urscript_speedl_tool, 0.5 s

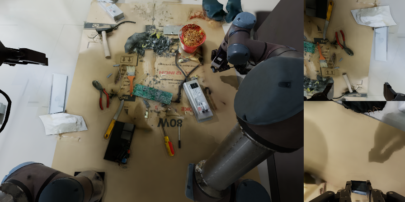R 353 714 502, 0 100 -1, 36 -1 -93, 29. L -354 359 277, -2 89 46, -100 -2 0, 88. Camera 779, 0 92 39, 100 0 0

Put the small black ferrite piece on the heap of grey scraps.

speedl(in_tool([-0.105, -0.049, -0.088, 0.00, 0.00, 0.00]), a=5) # right
rq_move(254) # right
speedl(in_tool([0.000, 0.000, 0.000, 0.00, 0.00, 0.00]), a=5) # left
rq_move(0) # left
